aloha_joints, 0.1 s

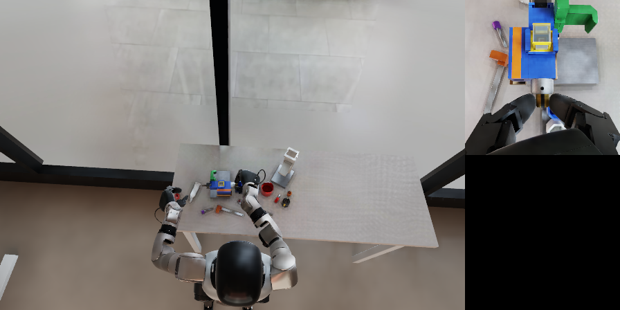R joints -50 0 31 35 -36 47 9, 383 16 101, -1 48 -88, 100 6 2, 15, tips -11 72 126, -11 95 124, -47 42 59. L joints -17 43 -15 10 -33 43 33, 337 259 70, 53 -56 -64, 65 75 -12, 33, tips 7 63 125, 8 104 132, 45 42 56. Camera -99 14 1254, 48 3 -88, 6 -100 1
[-0.296, 0.742, -0.269, 0.175, -0.578, 0.750, 0.571, 0.35, 0.007, 0.063, 0.125, 0.008, 0.104, 0.132, 0.045, 0.042, 0.056, -0.874, 0.005, 0.540, 0.608, -0.633, 0.815, 0.154, 0.16, -0.011, 0.072, 0.126, -0.011, 0.095, 0.124, -0.047, 0.042, 0.059]

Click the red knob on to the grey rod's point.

[-0.269, 0.749, -0.345, 0.221, -0.433, 0.640, 0.662, 0.41, 0.007, 0.064, 0.125, 0.008, 0.104, 0.132, 0.045, 0.042, 0.056, -0.874, 0.005, 0.540, 0.608, -0.633, 0.815, 0.154, 0.01, -0.011, 0.072, 0.126, -0.011, 0.096, 0.124, -0.047, 0.042, 0.059]
